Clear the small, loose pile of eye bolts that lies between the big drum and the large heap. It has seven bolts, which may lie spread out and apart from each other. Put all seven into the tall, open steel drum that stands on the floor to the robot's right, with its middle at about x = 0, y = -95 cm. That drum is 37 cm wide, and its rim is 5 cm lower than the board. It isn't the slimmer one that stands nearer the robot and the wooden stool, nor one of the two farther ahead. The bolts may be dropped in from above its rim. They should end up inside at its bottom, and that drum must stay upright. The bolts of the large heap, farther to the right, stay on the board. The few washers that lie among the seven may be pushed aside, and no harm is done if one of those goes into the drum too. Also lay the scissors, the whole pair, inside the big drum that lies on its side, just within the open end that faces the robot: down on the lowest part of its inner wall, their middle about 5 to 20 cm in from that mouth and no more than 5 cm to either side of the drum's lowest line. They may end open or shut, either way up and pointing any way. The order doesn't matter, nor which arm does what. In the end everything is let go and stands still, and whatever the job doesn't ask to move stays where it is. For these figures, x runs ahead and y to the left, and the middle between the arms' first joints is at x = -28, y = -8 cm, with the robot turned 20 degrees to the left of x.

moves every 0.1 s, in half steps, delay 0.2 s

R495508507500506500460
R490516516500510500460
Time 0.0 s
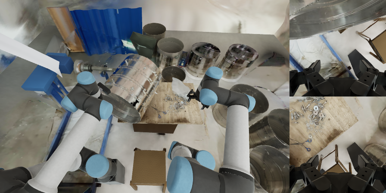C554 R584692369497600498577501436085 L429692362500600500576500436085

R475540539500526500460
R460562559500540500490
R441594589500562500460
R424618613499578498460
R412638630499590498472
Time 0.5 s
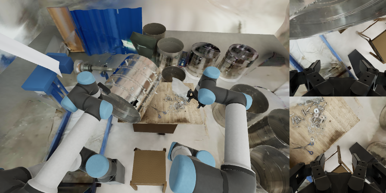C554 R581696374497600498570501429053 L429691362500600500576500436085

R404650640499598498472
R398658647499602498478
R396662648499604498490
R397662650499604498500
R397660650499604498500
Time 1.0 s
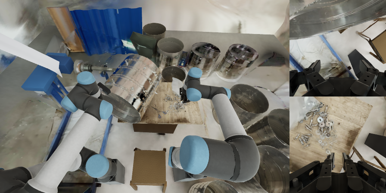C554 R569715394498600500531500405018 L429691362500600500576500436085

R404650640498598496500
R410640630498592496500
R423620611499578498500
R435604594499566498500
R450578571499550498500
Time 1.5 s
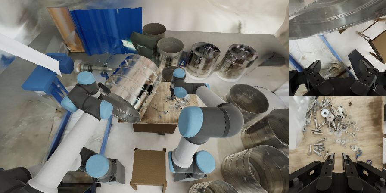C554 R554739417499600500475500403017 L429691362500600500576500436085

R463560551499538498500
R476538534499524498500
R486524518500514500500
R493514508500506500500
R497508504
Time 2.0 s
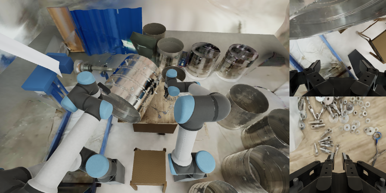C554 R548748426500600500455500411017 L429691362500600500576500436085

R498506501
R497504499
R497504499
hold
hold
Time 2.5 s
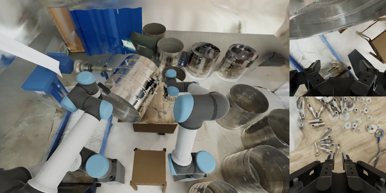C554 R547749427500600500454500411017 L429691362500600500576500436085

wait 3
R500516500
R500534500
R499552498
R499566498
R498568496
R498564496
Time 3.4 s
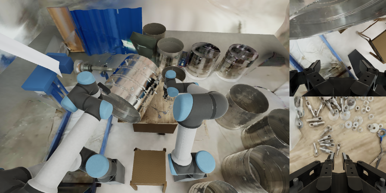C554 R547753427500600501454500411017 L429691362500600500576500436085

R500552496
R500540496
R500528496
R500522496
R500516496
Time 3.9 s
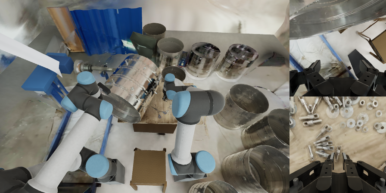C554 R547761428500600501454501411017 L429691362500600500576500436085

R500514496
R500512496
R500510496
R502508495
R502506495
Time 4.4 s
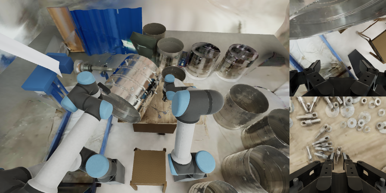C554 R546763428500600501454501411017 L429691362500600500576500436085

R502506495
R500504496
R501502497
hold
hold
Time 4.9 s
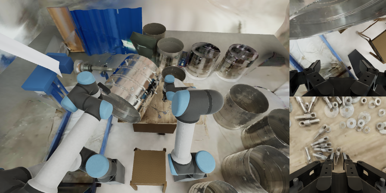C554 R547764427500600500454500411017 L429691362500600500576500436085

R500494500
R500488500
R500488500
R500490500
R501490502
R501492502
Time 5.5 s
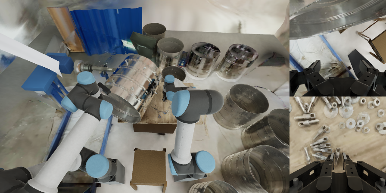C554 R547764427500600500454500411017 L429691362500600500576500436085

R501492502500500500483
R502490504500500500483
R501490502500500500483
R500492504
R500486504502500499491
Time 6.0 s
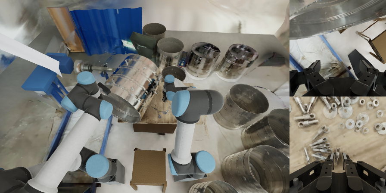C554 R547763426500600499454499411013 L429691362500600500576500436085

R500480504502500499491
R501464502500500500491
R501450502
R500442500
R500438500
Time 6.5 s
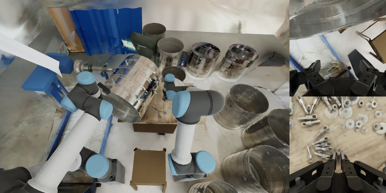C554 R547760427500600500454500411009 L429691362500600500576500436085

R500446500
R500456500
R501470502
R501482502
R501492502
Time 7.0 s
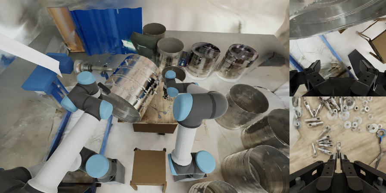C554 R547752427500600499454499411005 L429691362500600500576500436085

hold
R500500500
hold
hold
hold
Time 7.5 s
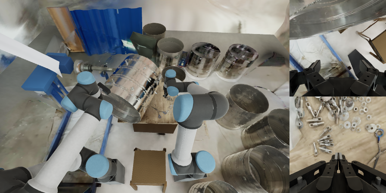C554 R547750427500600499454499411001 L429691362500600500576500436085

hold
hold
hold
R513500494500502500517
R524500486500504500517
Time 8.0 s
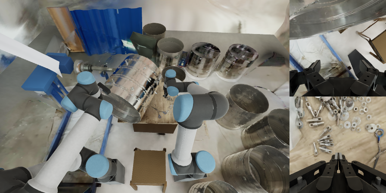C554 R547750427500600499454500411001 L429691362500600500576500436085

R558500469500508500517
R588500453500512500517
R604504445500514500509
R609510440500514500500
R587530451500512500500
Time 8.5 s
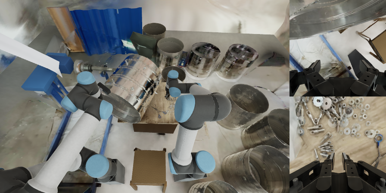C554 R552750424500600500451500413018 L429691362500600500576500436085

R564548462500508500500
R539558474
R522562485
R511558490
R505554493
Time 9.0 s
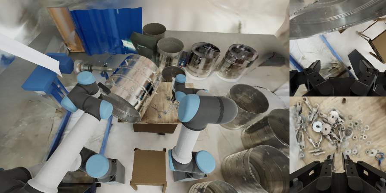C554 R565754418500600500446500416018 L429691362500600500576500436085

R502546495
R500538496
R500528496
R500520496
R500514496
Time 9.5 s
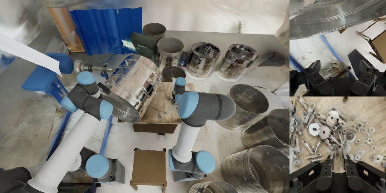C554 R566761418500600501446501416018 L429691362500600500576500436085

R500510496
R500506496
R500504496
R501500497500500500482
R499498498500500500482
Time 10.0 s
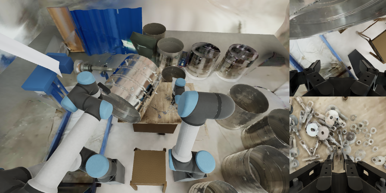C554 R566763417500600500446500416018 L429691362500600500576500436085

R500498500500500500482
R500496500
R500488500500500500491
R500480500500500500491
R501462502500500500491
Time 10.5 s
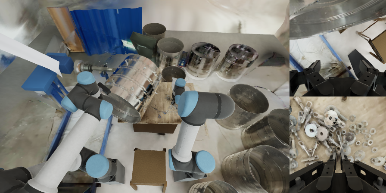C554 R566763417500600500446500416008 L429691362500600500576500436085

R499446503
R500436504
R500430504
R500438504
R500446504
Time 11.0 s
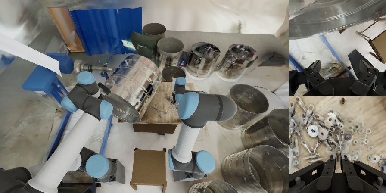C554 R566758416500600499446499416008 L429691362500600500576500436085

R500462504
R501474506
R501482506
R501488506
R500490504
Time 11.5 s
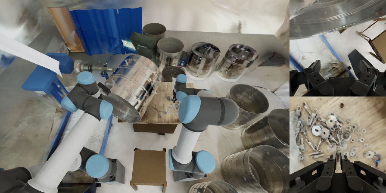C554 R566752416500600499446499416008 L429691362500600500576500436085

R500492504
R500492504
R500494504
R499496503
hold
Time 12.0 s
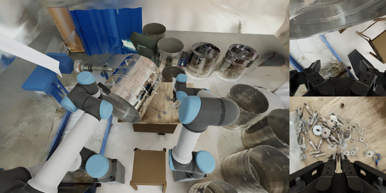C554 R566751417500600499446499416008 L429692362500600500576500436085

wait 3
R509502491
R521502483
R551502458
R579504437
R616504406
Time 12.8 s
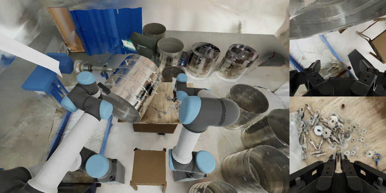C554 R567750417500600500446500416008 L429692362500600500576500436085

R647504382
R670504364
R683506351
R690506346
R692506342
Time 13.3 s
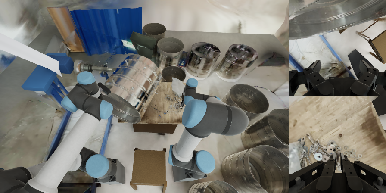C554 R584750403500600500446500416008 L429692362500600500576500436085

R691506340
R691506340
R691506340
R693506339
R693506339
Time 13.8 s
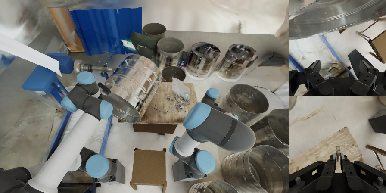C554 R614750380500600500446500416008 L429692362500600500576500436085

R692506338
R692506338
R691506338
R691506338
R692506338
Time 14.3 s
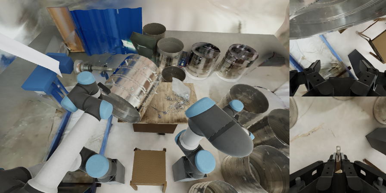C554 R643751357500600500446500416008 L429692362500600500576500436085

R695506339
R695506339
R696506340
R698506339
R696506340
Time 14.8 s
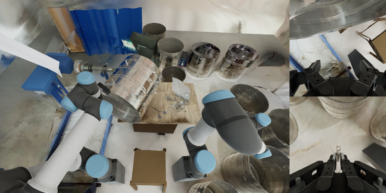C554 R673751334500600500446500416008 L429692362500600500576500436085

R696506340
R682506349
R671506357
R645506378
R625506395
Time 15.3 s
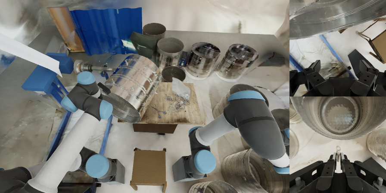C554 R702751311500600500446500416008 L429692362500600500576500436085

R592506420500500500521
R569508440500500500521
R543508461500500500521
R524506477501500502521
R512506488501500502516
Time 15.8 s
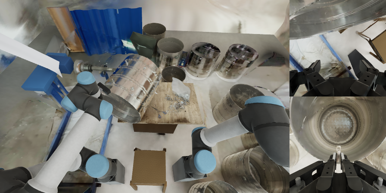C554 R720751297501600500446500416011 L429692362500600500576500436085

R505506493
R502506495
R501506497
R499506498
R499504498
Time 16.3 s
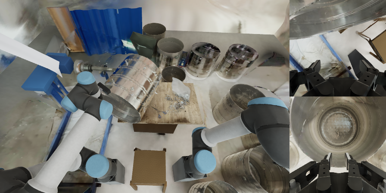C554 R722752295500600500446500416029 L429692362500600500576500436085

hold
hold
R488500508500498500487
R479500517500496500487
R450500540500490500487
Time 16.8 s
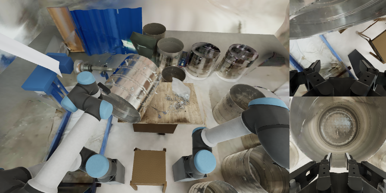C554 R722752294500600500446500416029 L429692362500600500576500436085

R425498561499484498490
R389496592499476498494
R358496616499470498500
R336496633499464498500
R320496643499462498500
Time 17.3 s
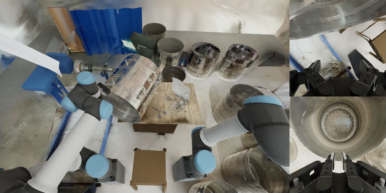C554 R714753301499600500451500413016 L429692362500600500576500436085

R311496647499460498500
R308496649500460500500
R306496650500458500500
R304498651500458500500
R304498651499458498500
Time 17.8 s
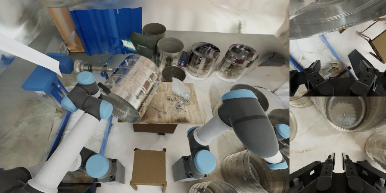C554 R688752322500600500469500405016 L429692362500600500576500436085

R304498651499458498500
R303498649499458498500
R303498649499458498500
R303498649500458500500
R301498648500458500500
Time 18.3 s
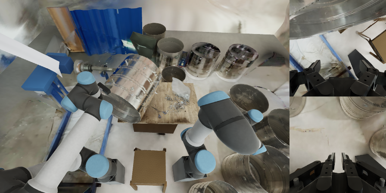C554 R660752345500600500490500400016 L429692362500600500576500436085

R301498648500460500500
R301498648500460500500
R301498648502460499500
R302498650502458499500
R303498649502458499500
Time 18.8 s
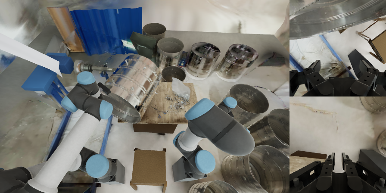C554 R631752368500600500512500401016 L429692362500600500576500436085

R304498651502458499500
R302498652500458500500
R302498652500458500500
R302498652500458500500
R302498652500460500500
